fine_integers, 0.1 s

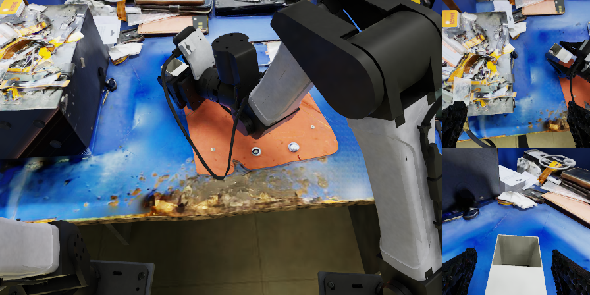R 405 134 50, 57 77 -28, 81 -59 2, 71. L 275 273 318, 49 -1 -87, 0 -100 1, 94. Camera -82 -3 545, 53 6 -85, 6 -100 -3
40491,13362,4999,-19186,-9880,-14553,7143,27511,27346,31798,30262,119,8005,9400

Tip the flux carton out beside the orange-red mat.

40625,13229,3811,-19792,-9725,-14182,7134,27507,27345,31800,30261,119,8005,9400
